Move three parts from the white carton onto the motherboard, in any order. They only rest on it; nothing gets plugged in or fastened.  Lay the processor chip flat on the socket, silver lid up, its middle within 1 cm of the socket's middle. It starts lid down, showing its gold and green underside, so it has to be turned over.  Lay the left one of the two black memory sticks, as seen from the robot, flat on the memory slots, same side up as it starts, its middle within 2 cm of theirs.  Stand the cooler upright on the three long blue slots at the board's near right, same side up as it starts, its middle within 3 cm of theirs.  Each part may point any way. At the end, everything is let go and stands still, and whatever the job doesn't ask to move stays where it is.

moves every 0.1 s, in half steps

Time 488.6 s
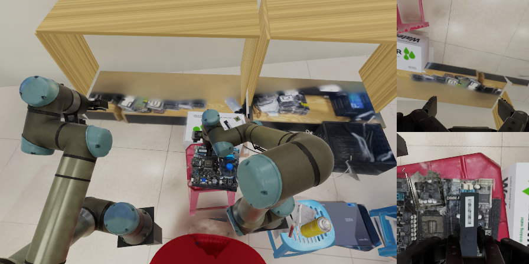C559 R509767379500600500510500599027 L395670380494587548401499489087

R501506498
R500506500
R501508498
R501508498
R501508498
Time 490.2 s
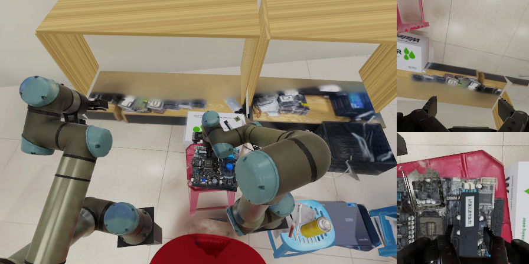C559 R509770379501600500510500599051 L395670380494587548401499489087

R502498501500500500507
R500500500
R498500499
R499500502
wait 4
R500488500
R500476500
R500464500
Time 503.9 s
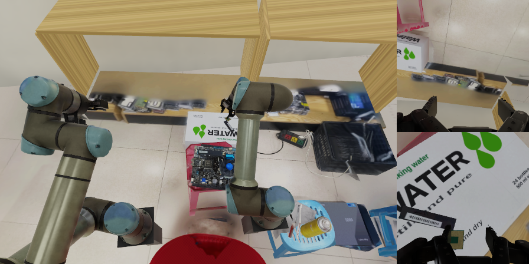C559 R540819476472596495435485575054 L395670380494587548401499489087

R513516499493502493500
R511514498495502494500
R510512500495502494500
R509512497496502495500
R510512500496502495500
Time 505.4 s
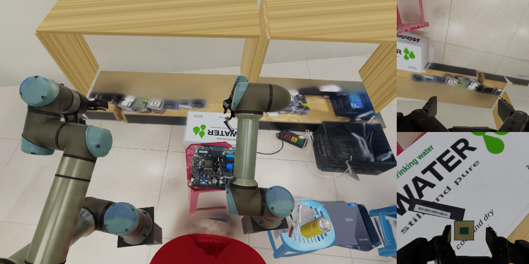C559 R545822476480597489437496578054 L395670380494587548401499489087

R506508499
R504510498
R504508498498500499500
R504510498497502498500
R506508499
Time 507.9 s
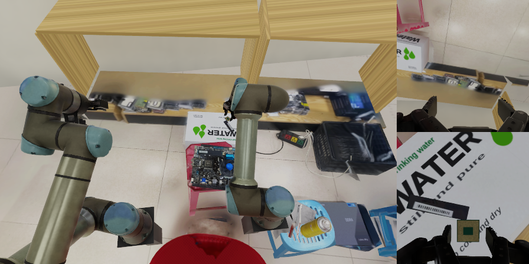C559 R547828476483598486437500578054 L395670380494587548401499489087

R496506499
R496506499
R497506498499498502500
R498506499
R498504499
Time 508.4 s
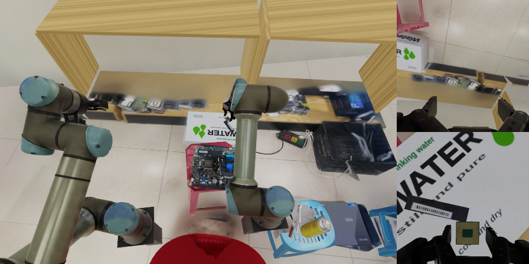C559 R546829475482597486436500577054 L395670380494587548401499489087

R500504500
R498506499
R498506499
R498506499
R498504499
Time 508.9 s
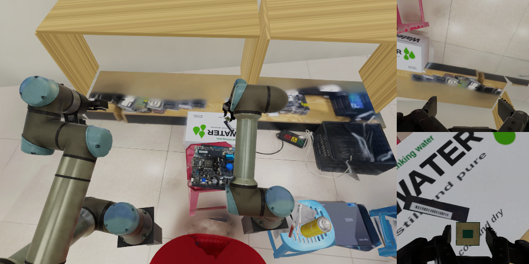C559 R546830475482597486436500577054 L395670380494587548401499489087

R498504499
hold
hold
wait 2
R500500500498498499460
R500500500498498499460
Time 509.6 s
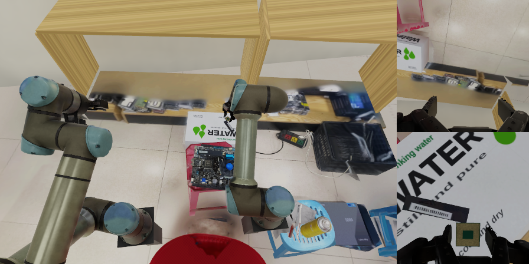C559 R546830475483597485436500577045 L395670380494587548401499489087

R500500500500498500460
R500500500502500501463
R500500500500500500464
R501500498498500499464
R501500498498500499464
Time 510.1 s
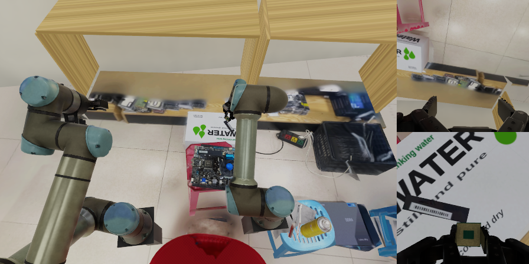C559 R546830475483597485436500577036 L395670380494587548401499489087

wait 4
R500488500
R500476500
R499464502
R501460503
R501470503
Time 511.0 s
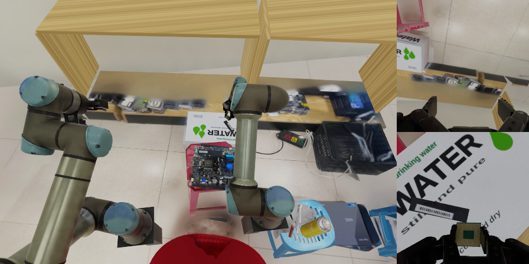C559 R546825475483597485436501577036 L395670380494587548401499489087

R500482500
R501492503
R501494503
R501494503
R501494503
R501494503
R501496503
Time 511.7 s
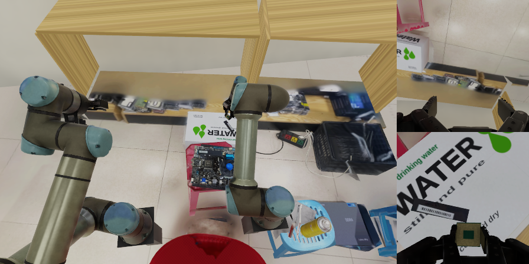C559 R546824475483597485436501577036 L395670380494587548401499489087

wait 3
R497498501501500503490
R486496500503498507490
R471492500505496513490
R455486498506492519490
R438480499508490527490
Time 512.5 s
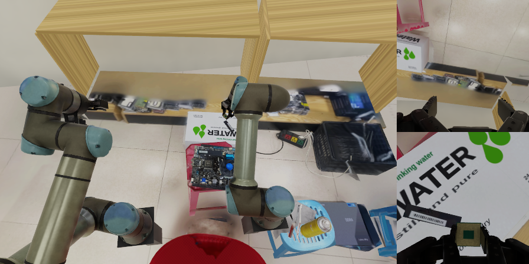C559 R540822475475596488434492575036 L395670380494587548401499489087

R423472499512488532490
R410462497516486540490
R403450497520484542490
R397436495523482547490
R394422496527482550490
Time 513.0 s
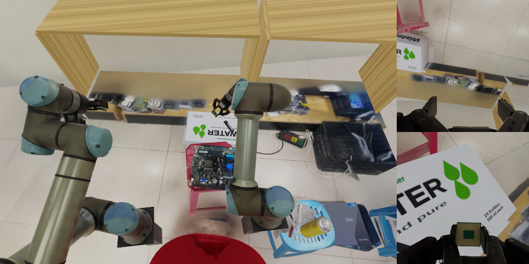C559 R519811475446584496433460563036 L395670380494587548401499489087

R390408491530480555490
R393394490535480555490
R398380483538480558490
R406366482541482557490
R415354476544484559490
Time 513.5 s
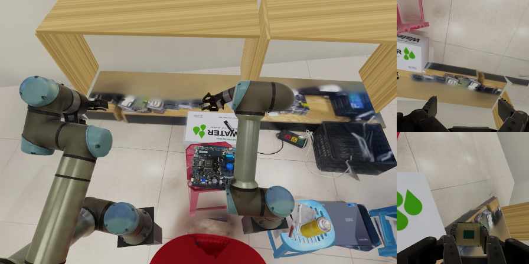C559 R496785472415552506453419536036 L395670380494587548401499489087

R427346469546486560490
R438340463547488559490
R453334458547492559490
R469332453548494557490
R484336445548496557490
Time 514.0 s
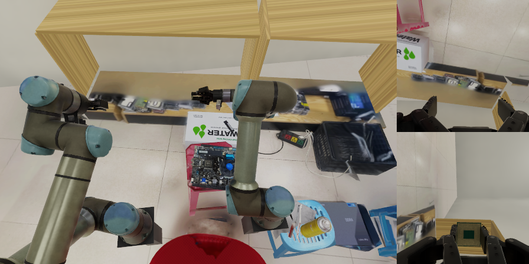C559 R485748463401505509495400499036 L395670380494587548401499489087

R498340443548498554490
R511348442544500552490
R519358440541502550490
R526370440538504548490
R532384442534506543490
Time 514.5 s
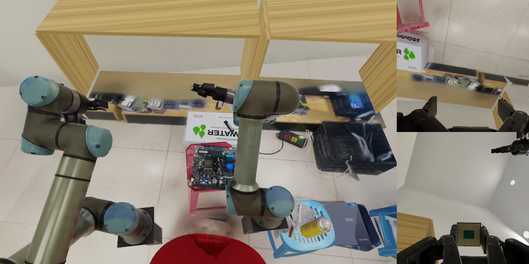C559 R488715450407463505533412466036 L395670380494587548401499489087

R536396444529506539490
R537412450525506534490
R535428456523506530490
R529444464518506524490
R522460474512504518490
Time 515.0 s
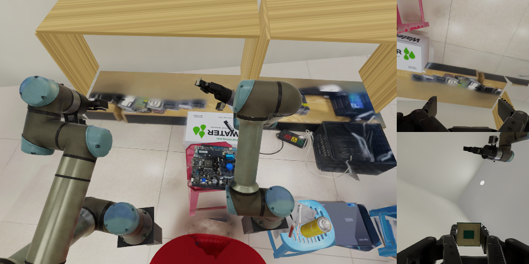C559 R496697440419441500551430449036 L395670380494587548401499489087

R513476485507502512490
R506492492
hold
hold
hold
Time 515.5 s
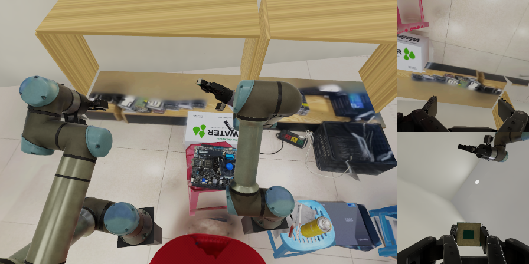C559 R497695438421438499553433447036 L395670380494587548401499489087

hold
L507500505499500497500
L524502521500496490500
L552504545497492479500
L580506567494488467500
L607508585489484456500
L629512598486480449500
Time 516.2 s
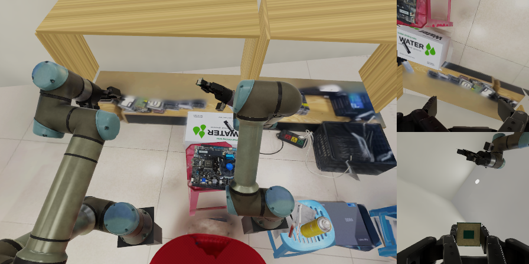C559 R497695438421438499553433448036 L410671392510589544404520480087

L649518609481476443500
L661524612476476440500
L670528613468474437500
L675532609462474438500
L676536603457474439500
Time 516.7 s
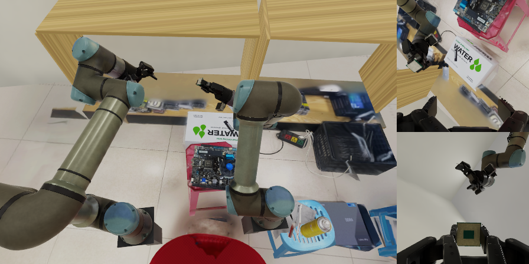C559 R497695438421438499553433448036 L448677417544585529429553454087

L672542593453476444500
L662544582451478447500
L648546570451482455500
L630544557453484458500
L611542547458488466500
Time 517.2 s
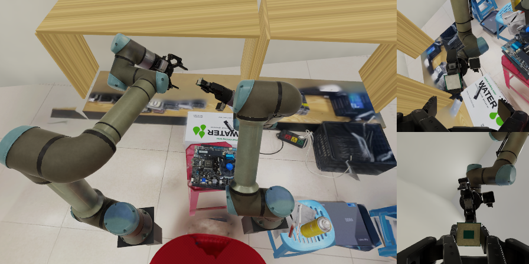C559 R497695438421438499553433448036 L482687434571570509460551424087

L588536534462490474500
L565528525471494482500
L539518514482496488500
L517508507492500494500
L506502502
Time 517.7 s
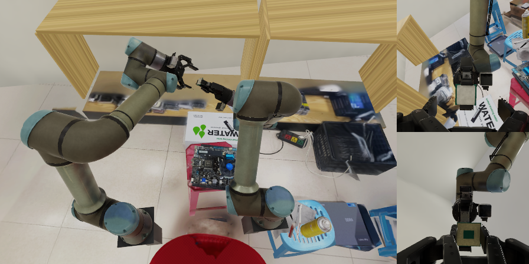C559 R497695438421438499553433448036 L493692438579562501468542415087

hold
hold
hold
L504502501500500500470
L509506501500500500470
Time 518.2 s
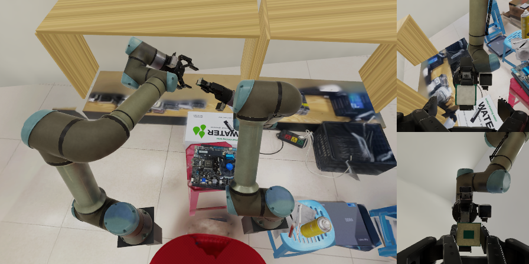C559 R497695438421438499553433448036 L493692438579562500468541415079

L512506501500500500471
L510508500500500500488
L508508498
L508508498
L508506498
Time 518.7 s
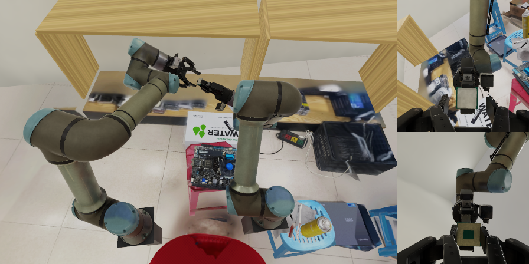C559 R497695438421438499553433448036 L495693438579562500468542415058

L506506499
L506506499
L504506501
L506506499
L504506501
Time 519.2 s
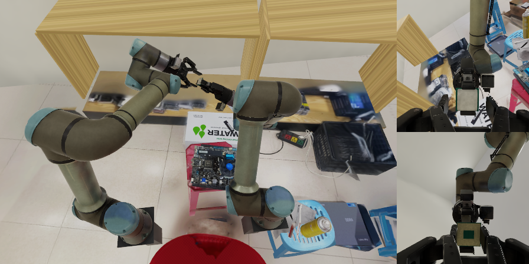C559 R497695438422438499553433448036 L497694438579562500468542415058

L506504499
L506504499
L506504499
L504506501
L503506499
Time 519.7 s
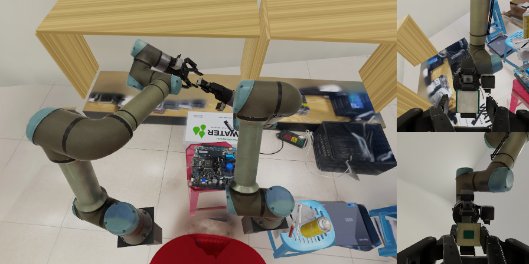C559 R497695438422438499553433448036 L498695438579562500468542415058

L504504498
L506504499
L503502499
hold
hold
hold
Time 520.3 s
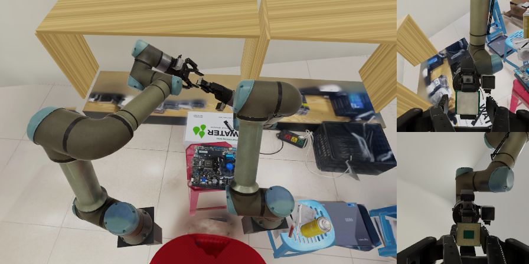C559 R497695438422438499553433448036 L498695438579562500468542415058

L500502500500498500460
L500502500500498500460
L500500500500500500460
L501498498500502500460
L501498498500500500464
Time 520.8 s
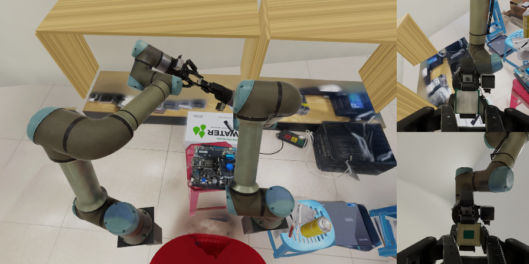C559 R497695438422438499553433448036 L498696438578562500468541415036

L500498500501500498464
L500498500500500500464
hold
hold
hold
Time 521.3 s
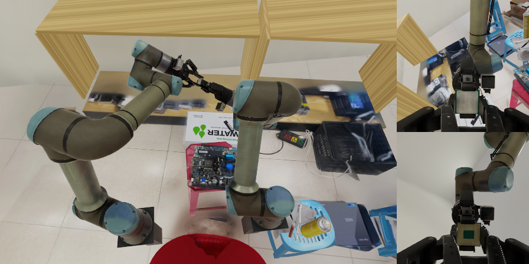C559 R497695438422438499553434448036 L498695438578562500468541415036

hold
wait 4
R501500503499500497527
R501500503499500497527
R501502503499500497527
R502498501502500501519
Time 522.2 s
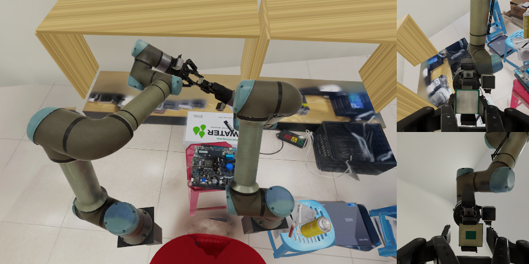C559 R497695438421439499553433448060 L498695438579562500468542415036

R500498500502500501506
hold
hold
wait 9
R520502509
R567510526
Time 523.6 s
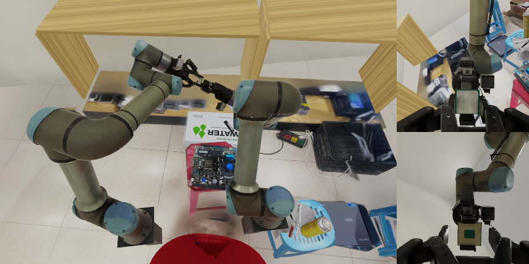C559 R499695439421438499553433448063 L498695438579562500468541415036

R625518544
R661528544
R658532535
R613528519
R555514508
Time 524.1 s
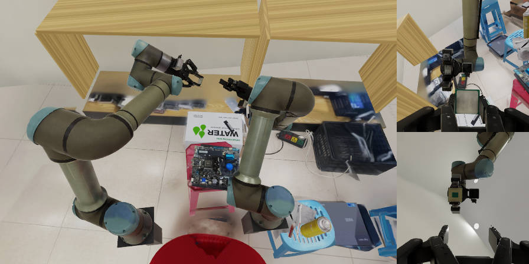C559 R528701446421438499553433448063 L498695438579562500468541415036

R516504501
hold
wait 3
L510512490501502503490
L533546462505510511490
L564592420510524524490
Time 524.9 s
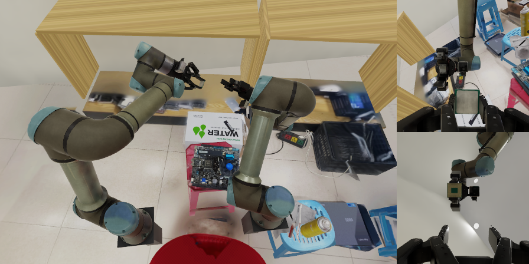C559 R529701446421438499553433448063 L502700434576565498463541417036

L584636376517540538490
L585666340522552549490
L568682312528562555490
L540684300531572557490
L510672301534578557490
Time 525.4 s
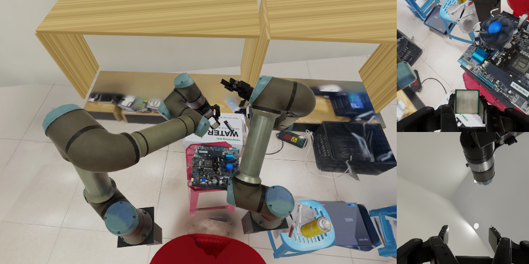C559 R529701446421438499553433448063 L516739395540591487417530452036

L480652320535580555490
L459626346534576550490
L452596382530570542490
L455568416522554532490
L471538451514536519490
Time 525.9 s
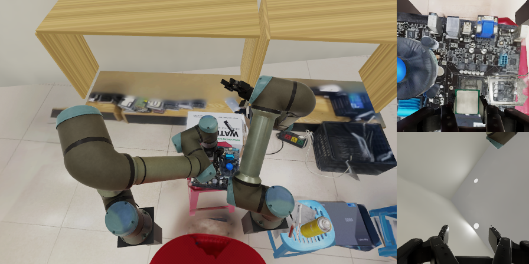C559 R529701446421438499553433448063 L508763366502600498400502506036

L486516478506516509490
L498502496
hold
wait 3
L500504500
L500508500
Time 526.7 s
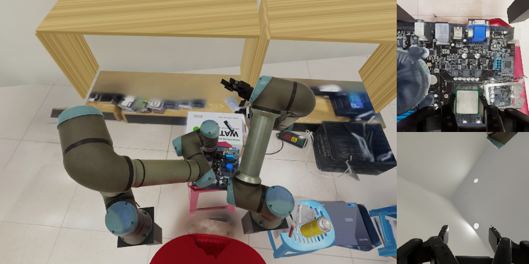C559 R529701446421438499553433448063 L507764365500600500401500511036

L500512500
L498512499
L498510499
L498508499
L499508497
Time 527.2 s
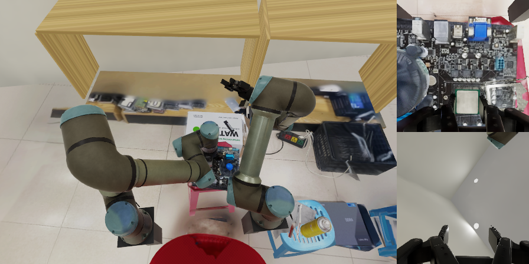C559 R529701446421438499553433448063 L507766365500600500401500511036

L499508497
L499508497
L500508500
L498508499
L498506499
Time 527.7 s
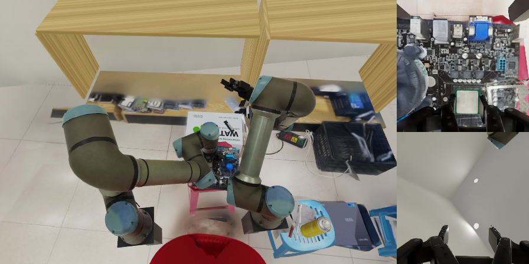C559 R529701446421438499553433448063 L507767364500600500401500511036

L498506499
L500508500
L500508500
L498508499
L498506499
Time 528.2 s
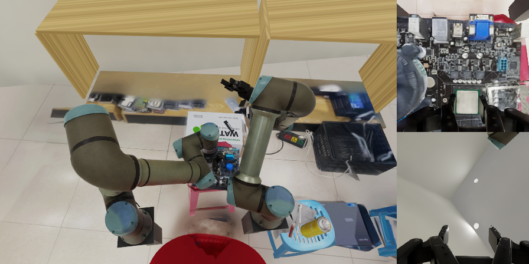C559 R529701446421438499553433448063 L507769364500600500401500511036

L498504499
hold
hold
hold
L498502499500498500514
L498502499500498500514
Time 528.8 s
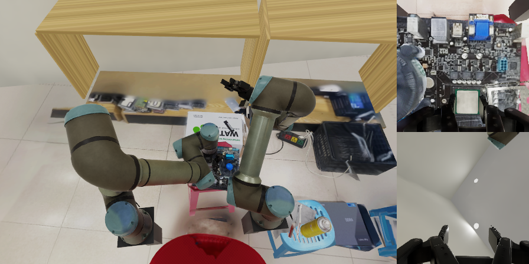C559 R529701446421438499553433448063 L507769364500600500401500511036

L500500500500498500514
L502500501500500500509
hold
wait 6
L500488500
L500476500
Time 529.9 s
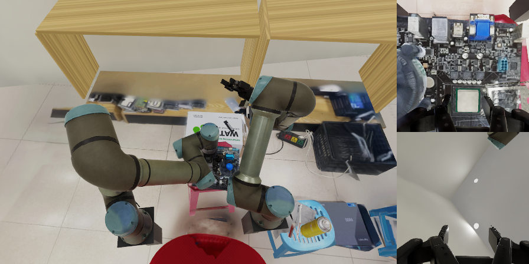C559 R529701446421438499553433448063 L507768364500600500400500510050

L498466499
L500476500
L500488500
hold
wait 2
L506486509
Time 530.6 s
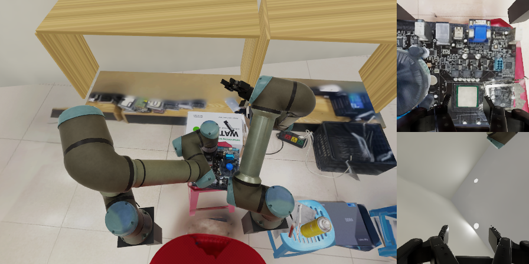C559 R529701446421438499553433448063 L507764364500600500400500510050

L518454537
L530410569
L532380587
L523378583
L513410559
